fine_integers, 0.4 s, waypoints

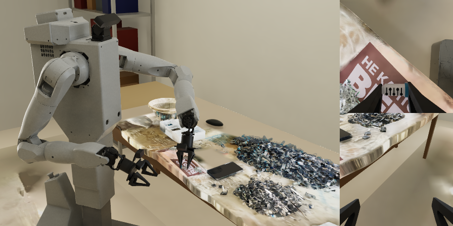R 444 -239 42, 93 3 -36, 3 -100 -2, 89. L 532 -54 31, 3 -41 -91, -100 -6 -1, 30. Base. Camera 1044 -1594 886, -33 88 -34, 93 36 0
44356,-23898,4212,-25633,-177,-17638,8887,53168,-5433,3115,20529,-19342,4492,3028,0,0,0

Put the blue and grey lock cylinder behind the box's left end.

44356,-23899,4212,-25633,-177,-17638,8887,52700,-5158,4120,20502,-19264,4454,0,-29,0,0
